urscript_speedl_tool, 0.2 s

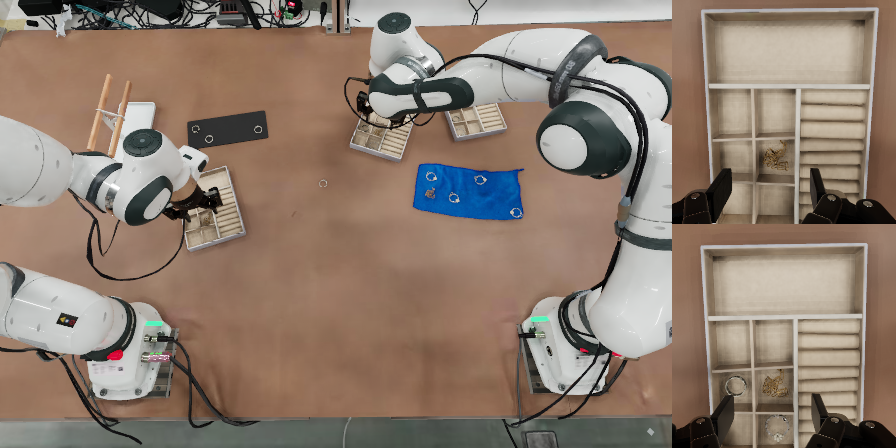R 116 982 682, 1 100 0, 94 0 -35, 68. L -365 982 401, -1 100 0, 95 1 32, 68. Camera 1035, -1 93 35, 100 1 0

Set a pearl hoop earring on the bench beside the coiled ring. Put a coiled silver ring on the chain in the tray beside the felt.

speedl(in_tool([-0.052, 0.106, -0.038, 0.00, 0.01, -0.50]), a=5) # right
rq_move(60) # right
speedl(in_tool([0.152, 0.033, -0.037, 0.00, 0.00, 0.00]), a=5) # left
rq_move(60) # left
